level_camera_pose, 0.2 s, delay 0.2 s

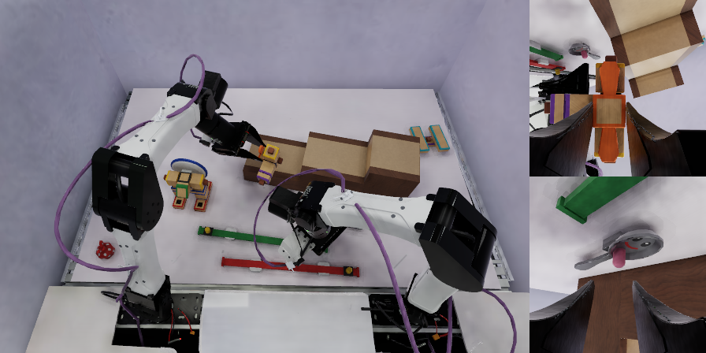R 160 775 312, 25 95 18, -66 3 75, 38. L -27 664 460, 61 80 -2, 39 -28 88, 31. Camera 836, -2 86 51, 100 2 0
R540694328525595518434503575038 L493666365561580498539472588031

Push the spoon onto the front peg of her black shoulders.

R540697330524595520435500576038 L493666365561580498539472588000
